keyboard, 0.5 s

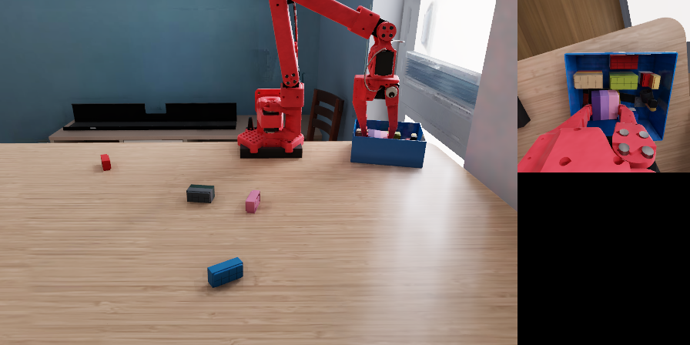R 187 198 638, 1 100 0, 96 -1 -26, 29. Camera 238, 0 38 92, 100 0 0

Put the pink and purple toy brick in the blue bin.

> d1 r3 s1 z15
